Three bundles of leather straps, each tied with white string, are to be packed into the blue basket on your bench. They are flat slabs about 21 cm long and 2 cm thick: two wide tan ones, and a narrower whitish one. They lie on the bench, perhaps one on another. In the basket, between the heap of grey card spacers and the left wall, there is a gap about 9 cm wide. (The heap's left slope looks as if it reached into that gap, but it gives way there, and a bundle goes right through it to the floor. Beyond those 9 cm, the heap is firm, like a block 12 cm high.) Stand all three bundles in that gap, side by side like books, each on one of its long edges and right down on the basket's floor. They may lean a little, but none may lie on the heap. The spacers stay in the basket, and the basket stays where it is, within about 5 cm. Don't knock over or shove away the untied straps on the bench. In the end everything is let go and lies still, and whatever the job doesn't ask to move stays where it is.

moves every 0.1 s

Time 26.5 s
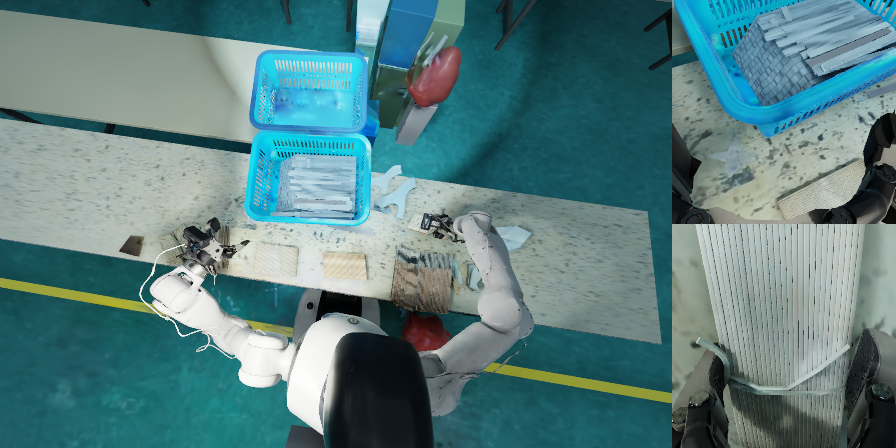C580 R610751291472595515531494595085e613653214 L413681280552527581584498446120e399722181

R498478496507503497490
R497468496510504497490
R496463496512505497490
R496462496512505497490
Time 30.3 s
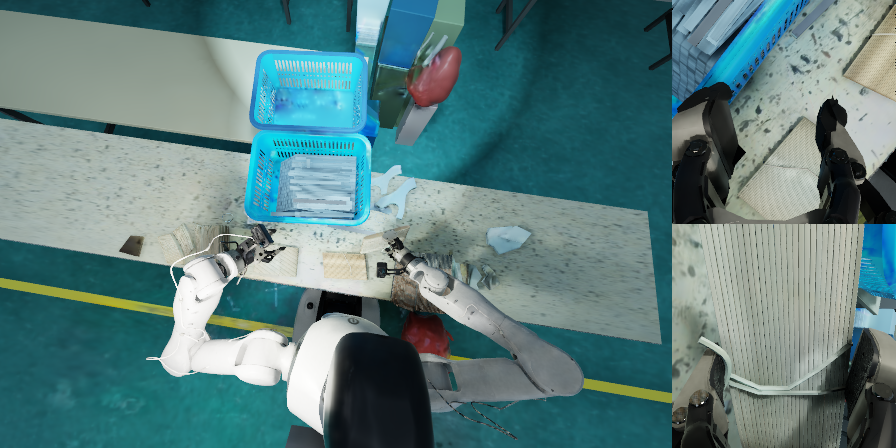C580 R545720273445551566491417555085e629646185 L449691269562564545554507416055e377687180

R476498493507497500490 L511504496497504503500e495483505
R475500492506497500490 L510504496497504503500
R469496495510498501490 L512505496497504504500
R460497491511496501490 L516506495497505505500
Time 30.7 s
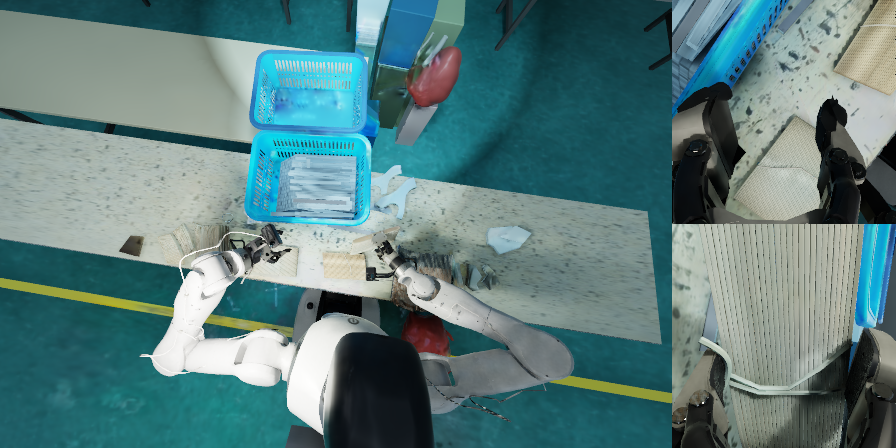C580 R534718271443541571489411543085e625646193 L454693268561569539549506413055e375681183

R474500492506497501490 L511504496498504503500
R474501493506499501490e489509524 L511504496498504503500
R469498497510501501490 L514505496497504504500
R459498492511499501490 L516505495496505504500
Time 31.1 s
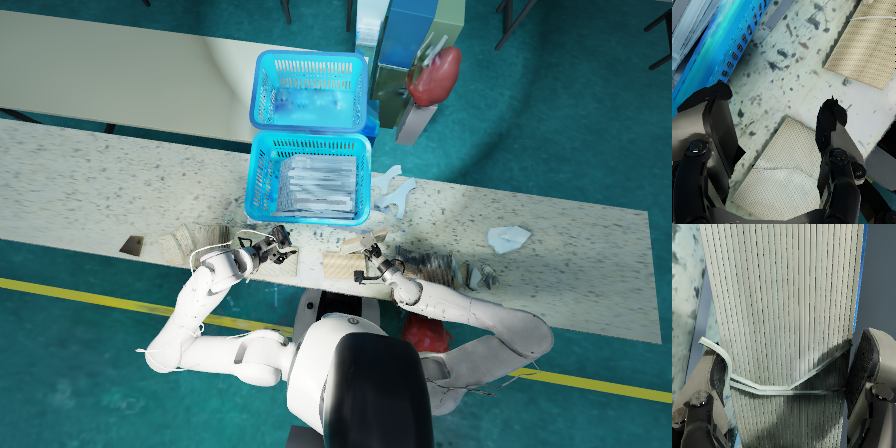C580 R523717270443531576490405531085e619649205 L459694266560573533544506410055e375675188

R472500492507499501490 L511504496497504503500
R472501493506499501490 L510504497498503503500
R469499496510502501490 L513505496497504504500
R460498494512501502490e462524537 L516505495497505504500
